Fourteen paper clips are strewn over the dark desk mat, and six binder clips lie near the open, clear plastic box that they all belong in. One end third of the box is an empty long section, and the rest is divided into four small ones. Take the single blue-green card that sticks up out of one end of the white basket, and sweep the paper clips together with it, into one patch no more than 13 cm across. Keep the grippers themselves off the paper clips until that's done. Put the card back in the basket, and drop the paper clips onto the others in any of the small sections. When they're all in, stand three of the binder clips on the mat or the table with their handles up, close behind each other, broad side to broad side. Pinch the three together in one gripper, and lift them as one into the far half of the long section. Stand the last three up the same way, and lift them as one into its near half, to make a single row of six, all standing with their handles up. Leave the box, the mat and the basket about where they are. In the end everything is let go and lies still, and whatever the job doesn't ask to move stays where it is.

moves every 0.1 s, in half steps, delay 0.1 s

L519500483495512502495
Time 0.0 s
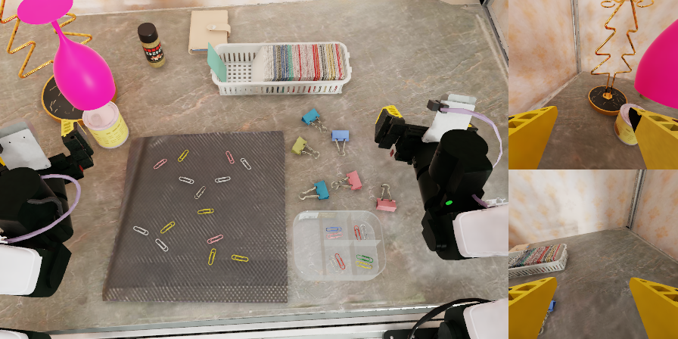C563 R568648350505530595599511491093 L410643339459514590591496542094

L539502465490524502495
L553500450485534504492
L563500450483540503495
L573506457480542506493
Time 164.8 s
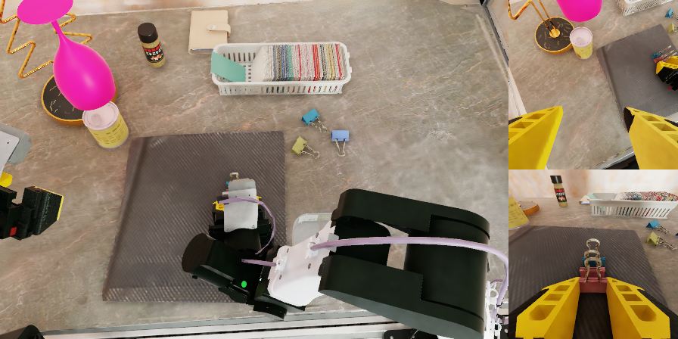C563 R489670320488546588599500514031 L419635310517584552593503465080

R502508496
R502504496498498499514
R502500496
R504496497499500497531
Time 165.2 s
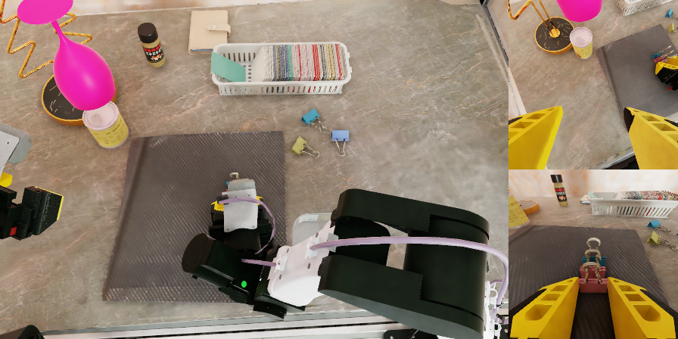C563 R489670320487546588599500515040 L419635310517584552593503465080

R507492499500502496522
R510488483500502496511
R511484468
R516476457501502494500
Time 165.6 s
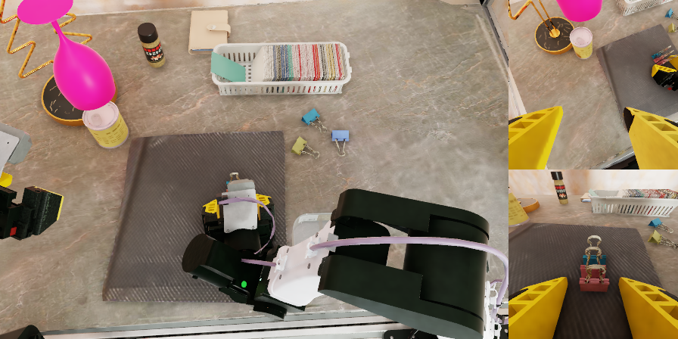C563 R489671319487547587599499515066 L419635310517584552593503465080

R522468448501504494500
R523440451502502492500
R528414460502504492500
R528402478498500481500
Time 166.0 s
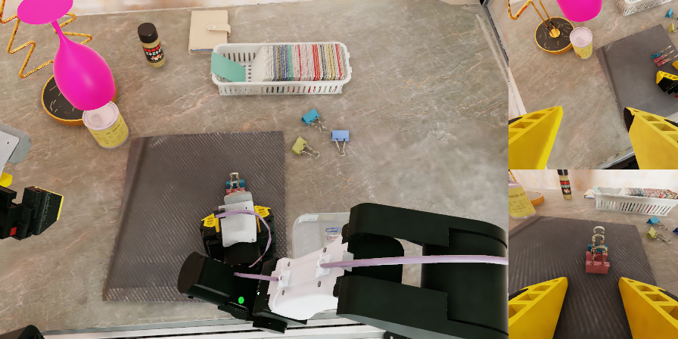C563 R489668312486550586598496518066 L419635310517584552593503465080

R525404490490494469500
R519428502475476440495
R518454509459458412495
R517476510447438396493
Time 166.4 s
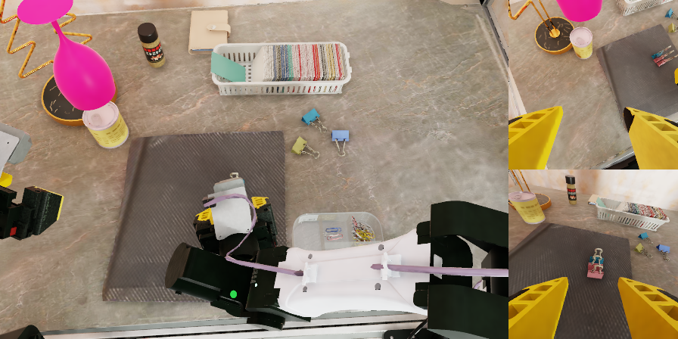C563 R488655312488557581596485525063 L419635310517584552593503465080

R518488504437424389495
R521500492428410395500
R527514484420400403500
R537526478415394413500
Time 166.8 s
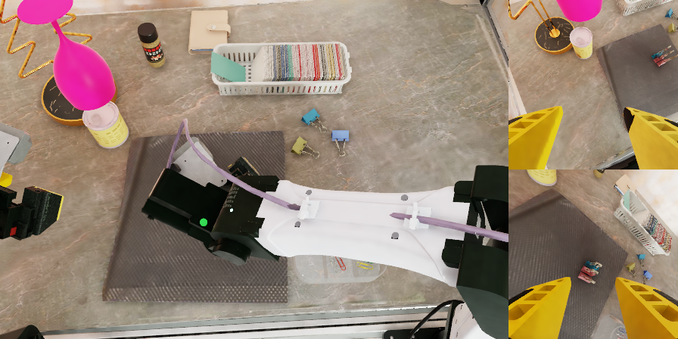C563 R485649318495579560570460559057 L419635310517584552593503465080

R538524471411392425500
R529512481416392447500
R523502489419394466500
R525512490433414477500
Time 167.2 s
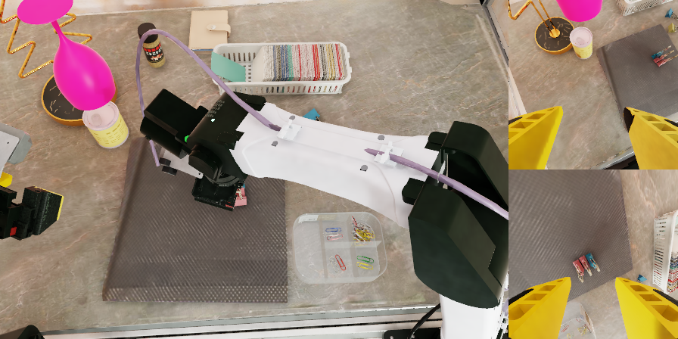C563 R486651323501596527522473594057 L419635310517584552593503465080

R524526487447430482500
R522526468461452484500
R516514461472470489500
R513498462481482493500
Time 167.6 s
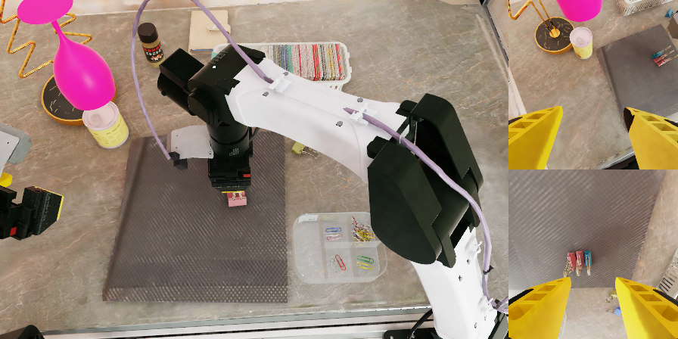C563 R489654328503600507492493599057 L419635310517584552593503465080

R512488470486490496500
R510488474489494495500
R509488476491496496500
R509490480493498497500
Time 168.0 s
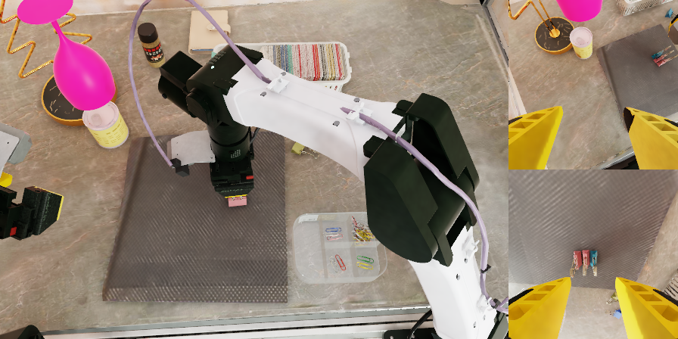C563 R489654326504600503487498599057 L419635310517584552593503465080

R508496484495498496500
R505496489
R501496494
R499496497
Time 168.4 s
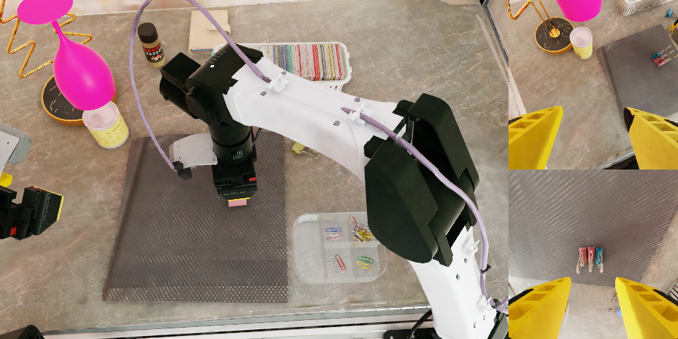C563 R491654324506600500486501599057 L419635310517584552593503465080

R498496499
R497496501
R499496502
R499496502
R499496502
R499496502
R499496502
R499496502
R499496502
R499496502
R499496502
R501496503
R501496503
hold
R496516500
R490534498
R491548496
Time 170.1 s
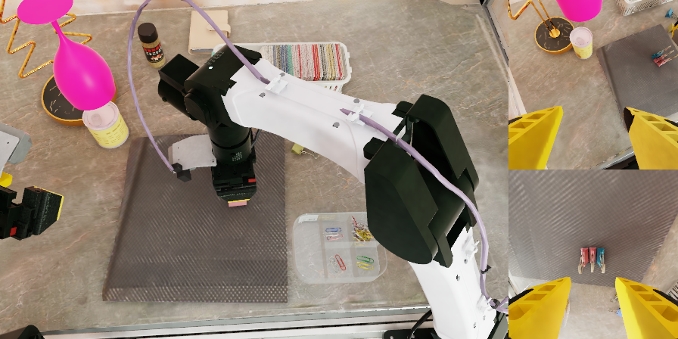C563 R490654324506600500486501599057 L419635310517584552593503465080

R495558496
R498546499
R498532504
R496522505
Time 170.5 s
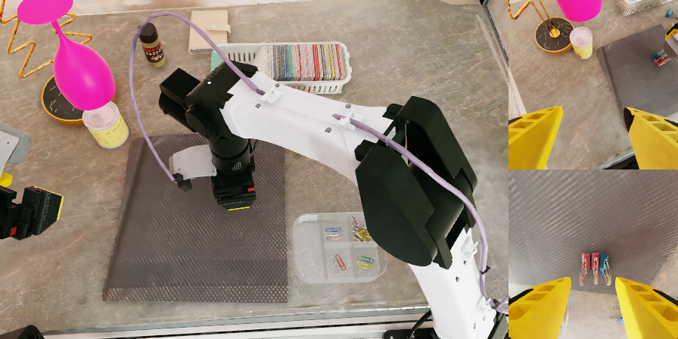C563 R490659323506600501484500599057 L419635310517584552593503465080

R498520504
R502520501
R503520499
R503516499
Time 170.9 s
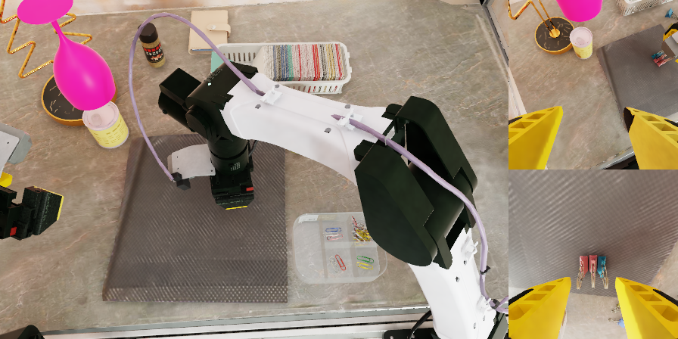C563 R489660323505600501484499599057 L419635310517584552593503465080

R503512499
R503510499
R503510499
R503510499
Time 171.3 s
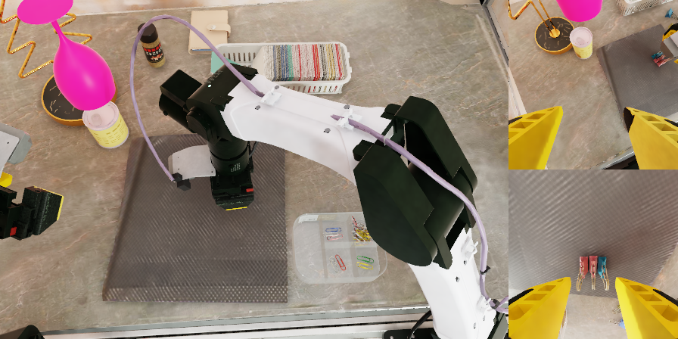C563 R489660323505600502485499599057 L419635310517584552593503465080

R503510499
R503510499
R503508499
R503504499
hold
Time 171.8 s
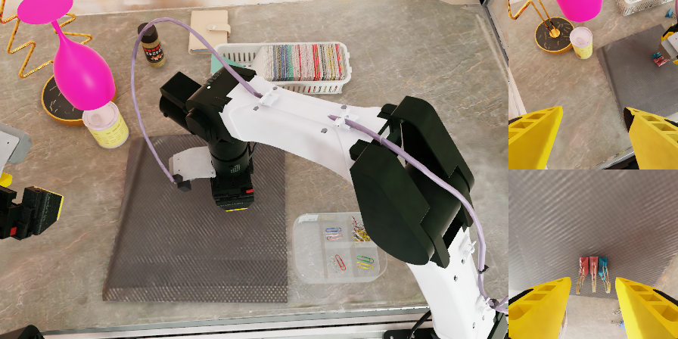C563 R489661323505600501486500599057 L419635310517584552593503465080

R500500500500500500495
R500500500500500500495
R500500500500500500492
R500500500500500500492
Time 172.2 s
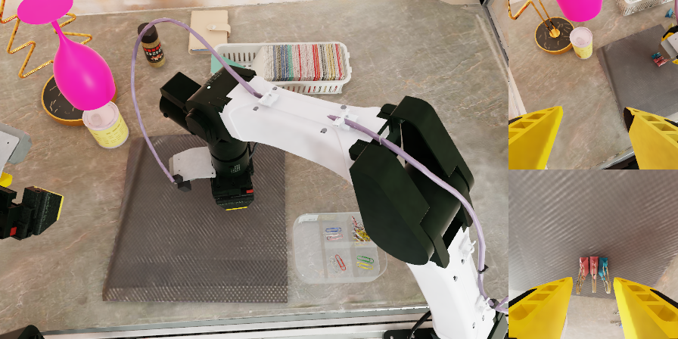C563 R489661323505600501486500599051 L419635310517584552593503465080

R500500500500500500492
R500500500500500500492
R500500500500500500492
R500500500500500500492
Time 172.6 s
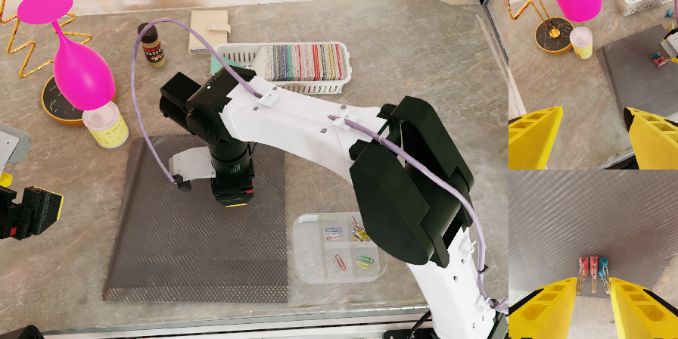C563 R489661323505600501486500599039 L419635310517584552593503465080

R500500500500500500492
R500500500500500500492
R500500500500500500492
R500500500500500500492
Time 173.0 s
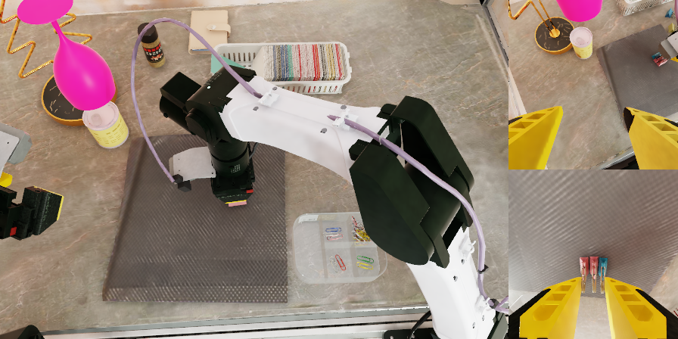C563 R489661323505600501486500599025 L419635310517584552593503465080

R500500500500500500492
R500500500500500500492
R500500500499500502492
R500500500500500500493
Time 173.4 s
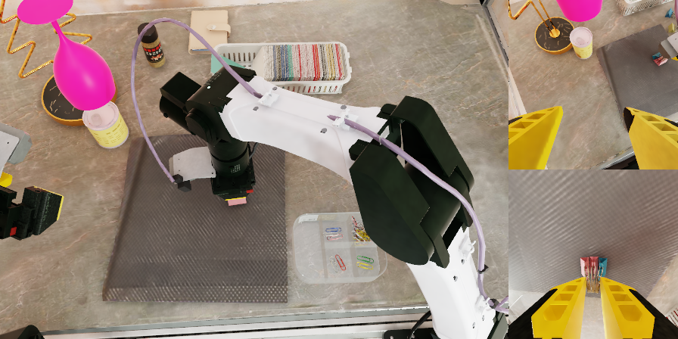C563 R489661323505600501486500599016 L419635310517584552593503465080

R502500501500500500493
R502500501500500500495
R500500500500500500495
R500500500500500500506
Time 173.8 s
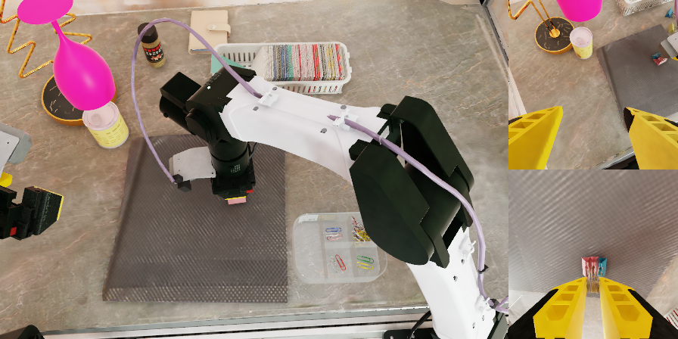C563 R489661323505600501486500599015 L419635310517584552593503465080

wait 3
R506474496
R511450492498500499500
R514428489
R518406486
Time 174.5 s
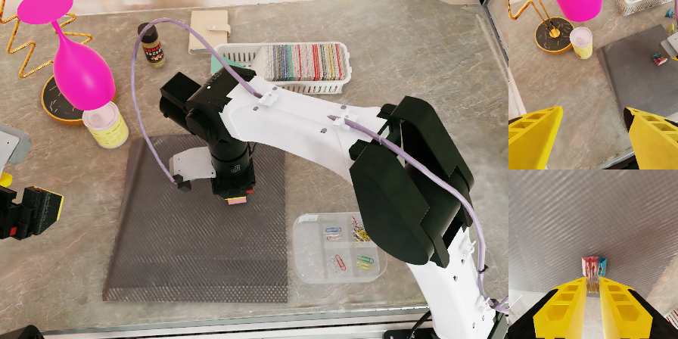C563 R490661323506600500486501599015 L419635310517584552593503465080

R528396478
R545394466504500506500
R565400451504500506500
R577412439
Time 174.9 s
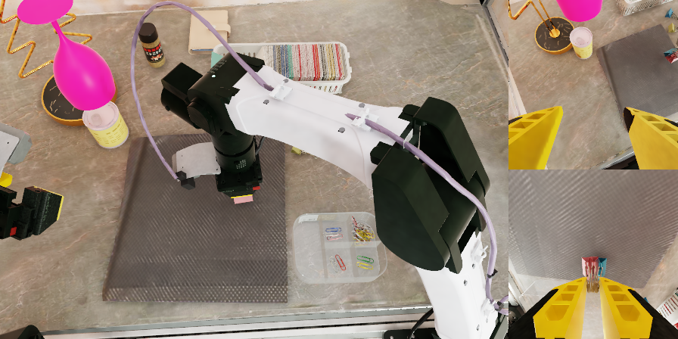C563 R494653320507600500486502599015 L419635310517584552593503465080

R581428436
R580440438
R572454446501506503500
R563464455503512504500
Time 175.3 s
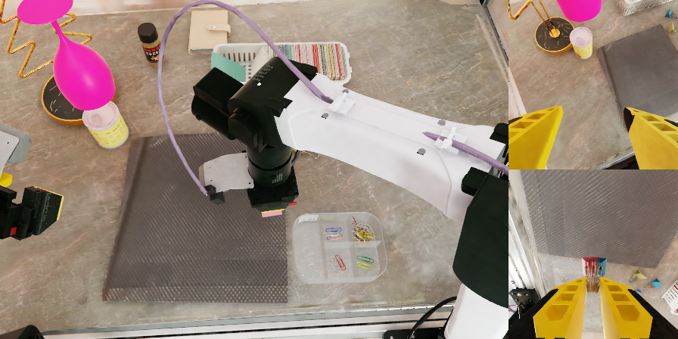C563 R506645310507600500486502599015 L419635310517584552593503465080

R558476461503516504500
R556486465504520506500
R545490475506518507500
R532492484508516511500
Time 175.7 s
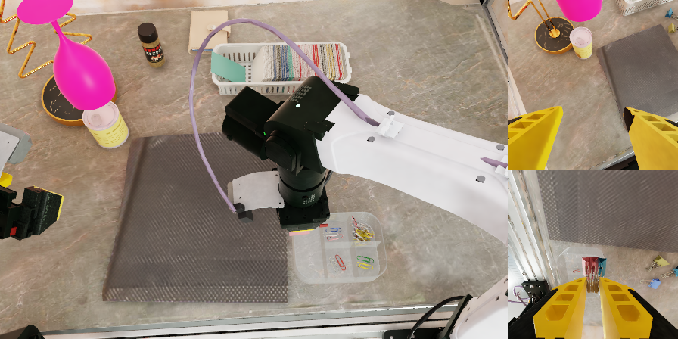C563 R517646302510599497493504600015 L419635310517584552593503465080

R512496497508512511500
R505502504508508511500
R501504507506506510500
R503506504506504510500
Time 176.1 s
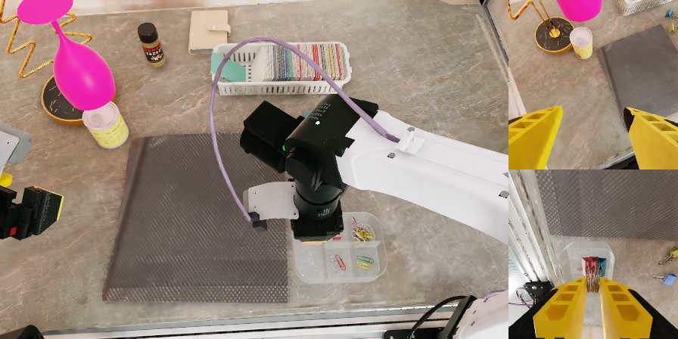C563 R520649300510599497497504600015 L419635310517584552593503465080

R500496504506502510500
R495486506506502510500
R491478509508502511500
R494476508508502511500
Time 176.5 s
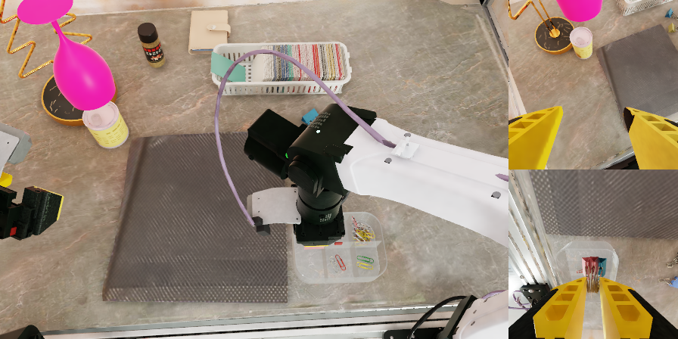C563 R521652300510599497497504600015 L419635310517584552593503465080

R495476506506502510500
R495476506506502510500
R496480505506502507500
R496486503
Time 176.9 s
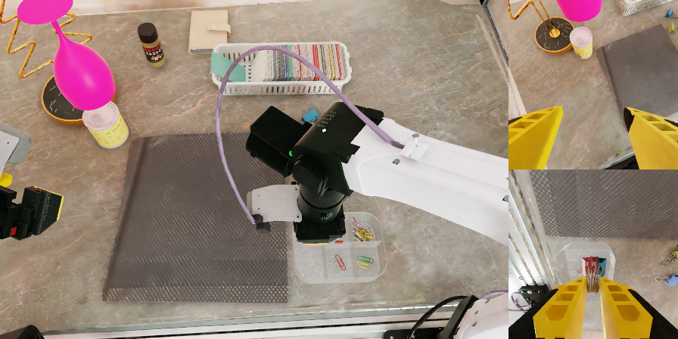C563 R521650300507600499497502600015 L419635310517584552593503465080

R496494503
R496496503
R496496503
R496496503
R497496501
R497496501
R496496503
R497496501
hold
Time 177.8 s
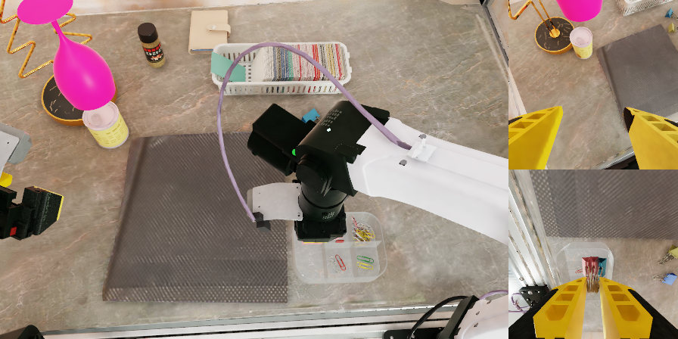C563 R520649301506600500498500600015 L419635310517584552593503465080

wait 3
R498506499500498500500
R496512498500496500500
R496516498
R496522498
R496526498
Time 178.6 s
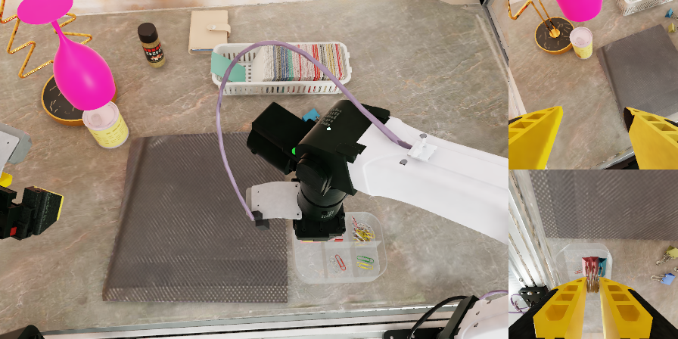C563 R520649301505600500498500600015 L419635310517584552593503465080

R499530497500496500500
R503536495
R505540494
R503538495
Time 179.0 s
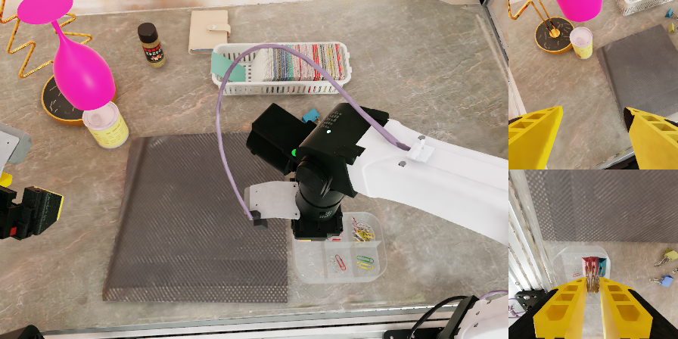C563 R519650302504600502498499600015 L419635310517584552593503465080

R504538497
R504540500
R507540499495496496500
R509542500495496496500
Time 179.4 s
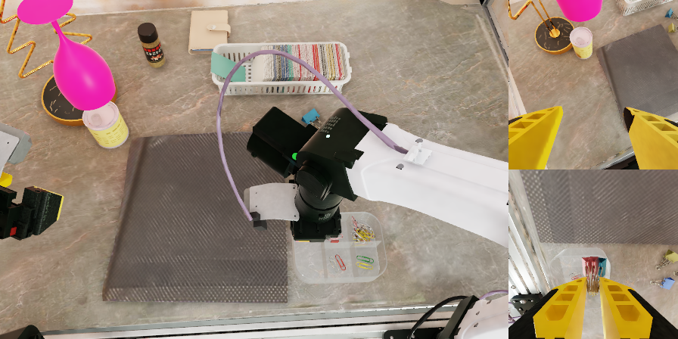C563 R519652302503600502498498600015 L419635310517584552593503465080

R511548501494496495500
R513550501496496494500
R500500500500500500500
hold
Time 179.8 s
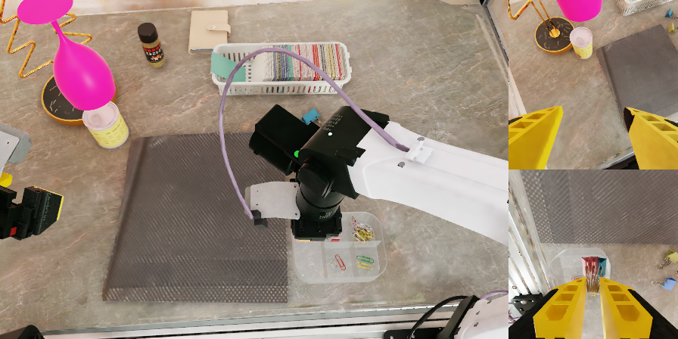C563 R519652302502600501499499600015 L419635310517584552593503465080

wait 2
R500484500
R503466499
R505452498
R510444494497500496500
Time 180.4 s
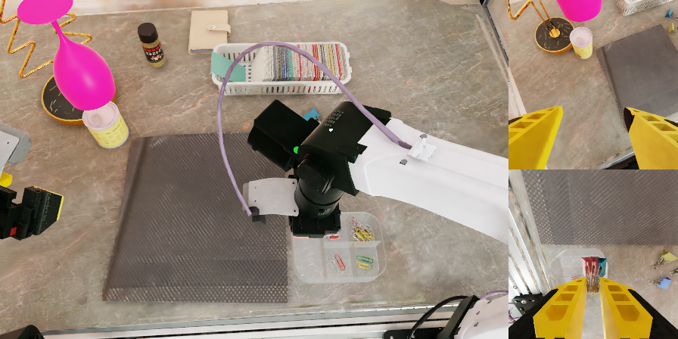C563 R518648303500600503499497600015 L419635310517584552593503465080

R512468484494496490500
R513492477492492485500
R517520477492494485500
R519532483493494488500
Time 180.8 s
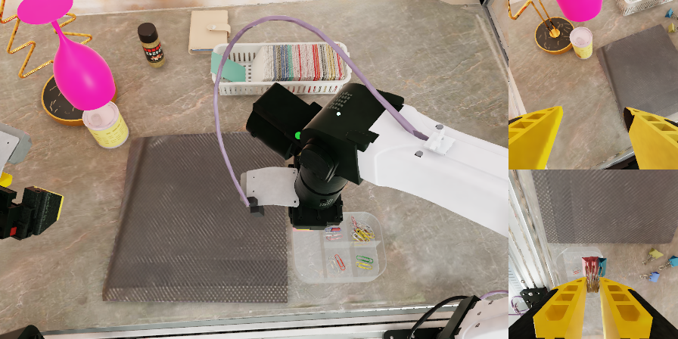C563 R518643303500600503499497600015 L419635310517584552593503465080

R518540486494496489500
R520550485494496489500
R516544490495496491500
R510534494496496494500
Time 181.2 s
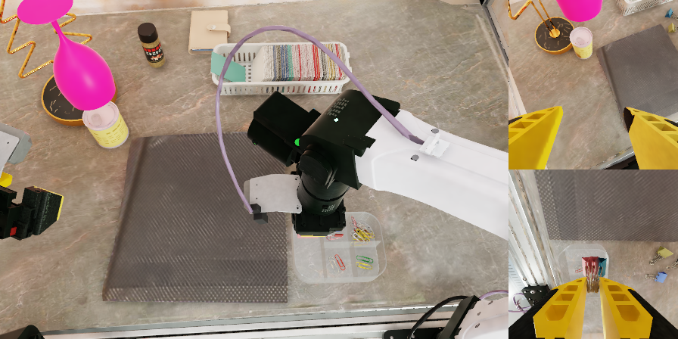C563 R519645301503600501498499600015 L419635310517584552593503465080

R505524498498496495500
R506524496498496495500
R509524495498496495500
R509524495496496494500
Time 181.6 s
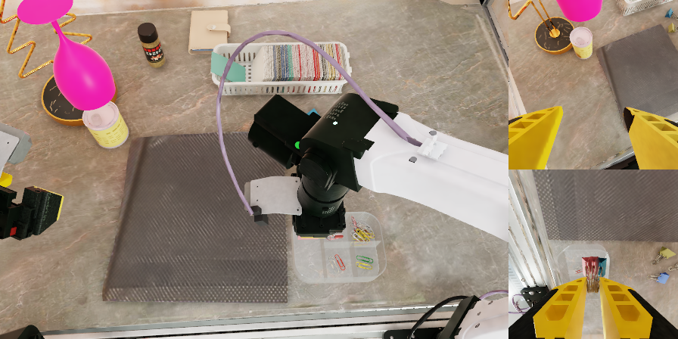C563 R519647301503600501498499600015 L419635310517584552593503465080

R507520494496496494500
R503512499
R503510499
R503508499
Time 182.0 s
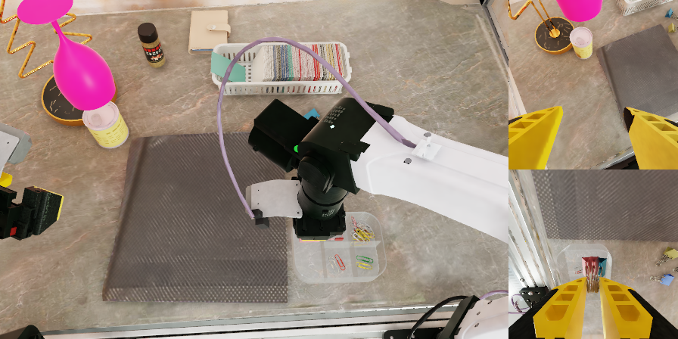C563 R520648301504600500498501600015 L419635310517584552593503465080

R503504499
hold
hold
hold
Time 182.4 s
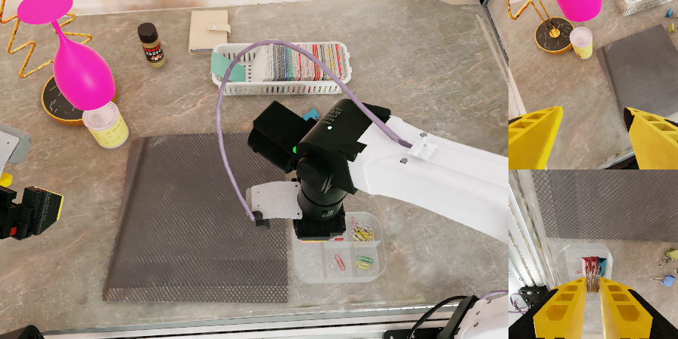C563 R520649301505600499497501600015 L419635310517584552593503465080

R499506497500498500500
R497510496500496500500
R495514496502494501500
R494516499
R493516501
R494514504
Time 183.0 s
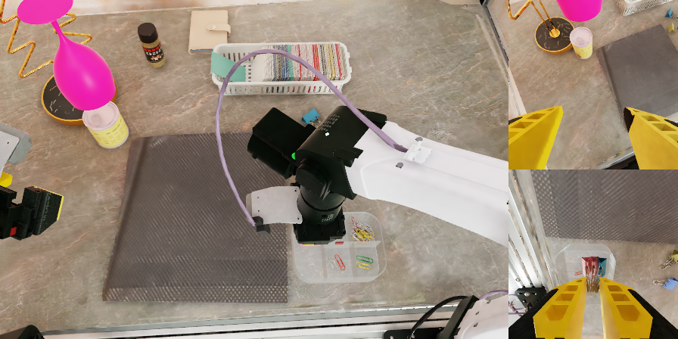C563 R520652300505600499495501600015 L419635310517584552593503465080

R494514504
R494516504
R494516504
R496516505
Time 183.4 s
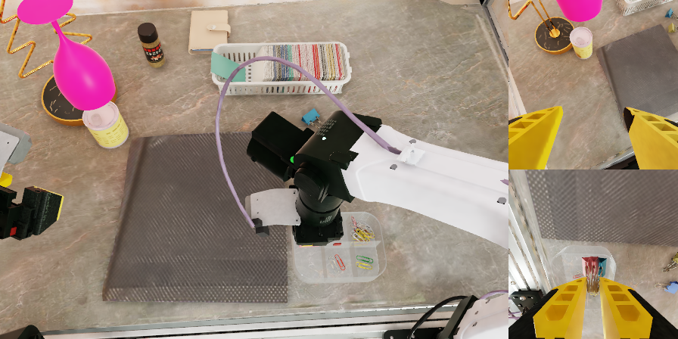C563 R520654301505600500494501600015 L419635310517584552593503465080

R497514507
R498512508
R499514511
R501516512
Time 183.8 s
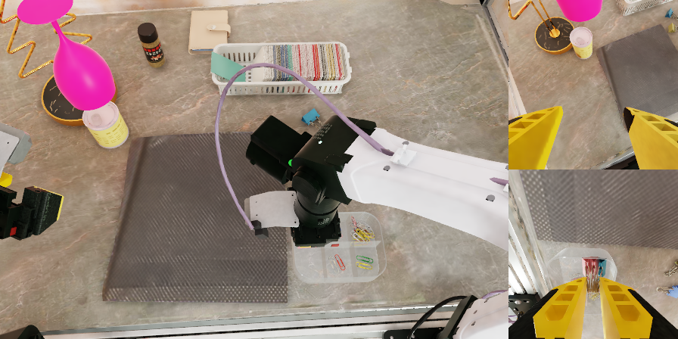C563 R519657301505600500493500600015 L419635310517584552593503465080

R500514509
R502514510
R501514512
R502514510
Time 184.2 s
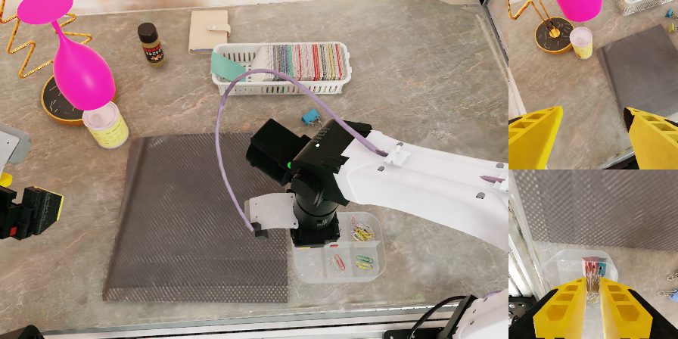C563 R519659301505600500492501600015 L419635310517584552593503465080

R503516508
R503516504
R503516504500504500500
R503510504
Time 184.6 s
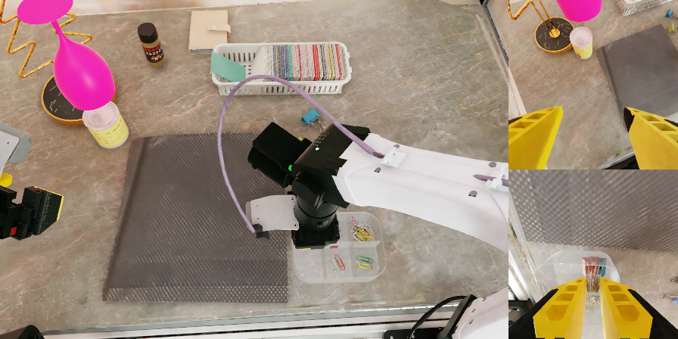C563 R520661301505600500492501600015 L419635310517584552593503465080

R502506505
R502506505
R502506505
R502506505
R502506505
R502506505
R500500500500500500500
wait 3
R499500502500500500515
R497500501500500500515
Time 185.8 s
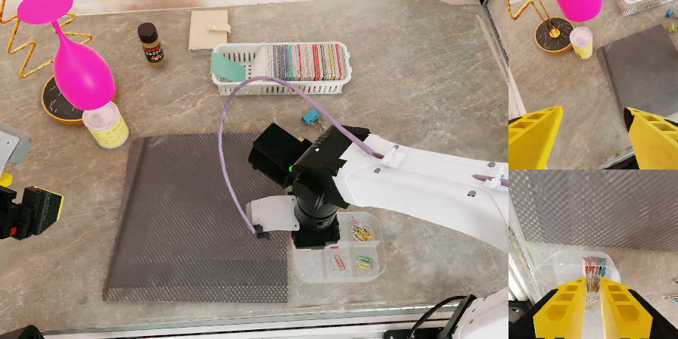C563 R520662302505600500492500600018 L419635310517584552593503465080

R498498499500500500510
R500496500
R502480496
R504466495
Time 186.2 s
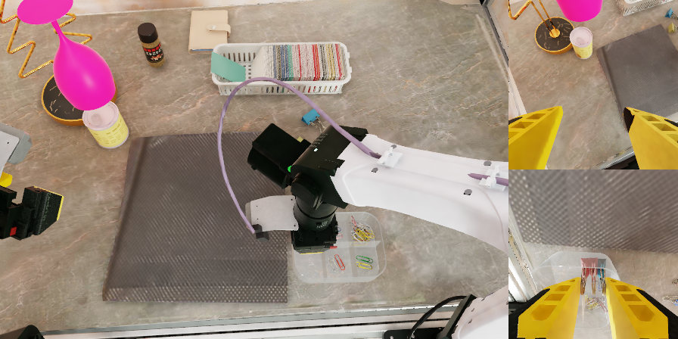C563 R520662302505600500492500600030 L419635310517584552593503465080

R504442495
R504420495498500499500
R496404518509510509500
R495400535517518515500
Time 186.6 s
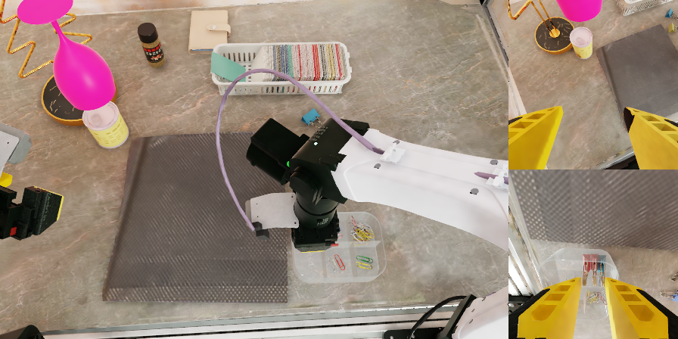C563 R519656303505600500493500600030 L419635310517584552593503465080

R507432574532548526512
R513460608544574534512
R516482636555592548511
R509490650562598556505
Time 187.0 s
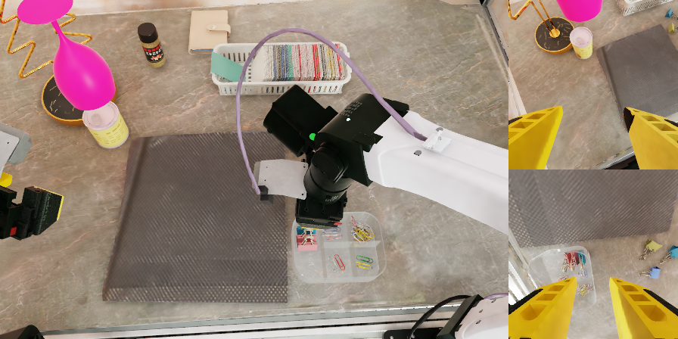C563 R522651312498599512515488598042 L419635310517584552593503465080

R503478658569596566500
R496460668576594573500
R503452658575590575500
R511448646575586575500
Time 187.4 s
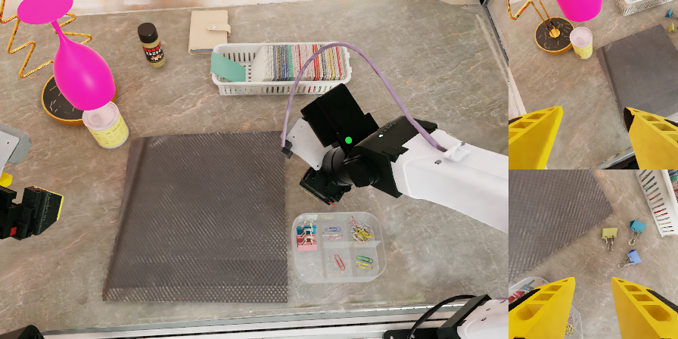C563 R528658332489589543565474571046 L419635310517584552593503465080

R517444632571580575500
R526442623569574574500
R533454608562568569500
R539468596558564565500
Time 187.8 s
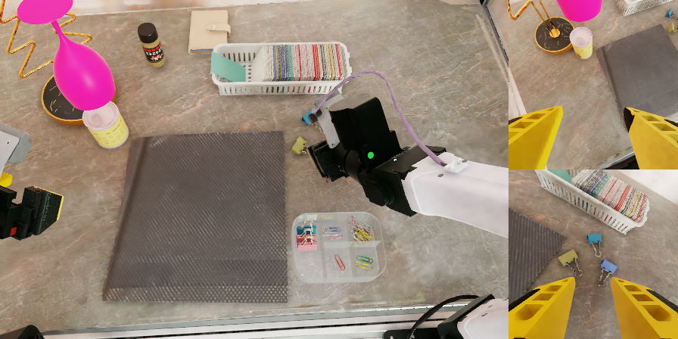C563 R534660346488572568592482535046 L419635310517584552593503465080

R531494570544552552500
R524514551532540540500
R510496540526526530500
R502474534523516522500
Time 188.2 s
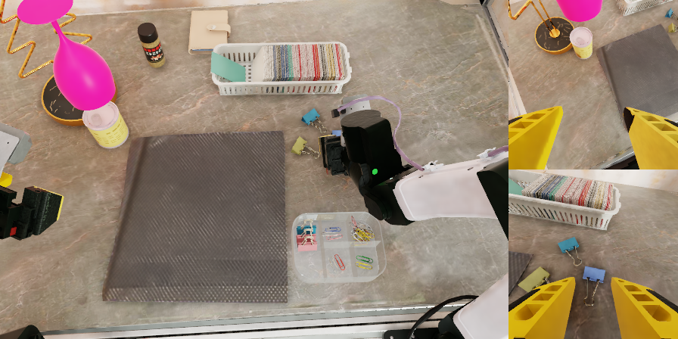C563 R539668350493565575598492516046 L419635310517584552593503465080

R495454533525512518500
R493456528520508514500
R496464522516506512500
R497468521515506509500
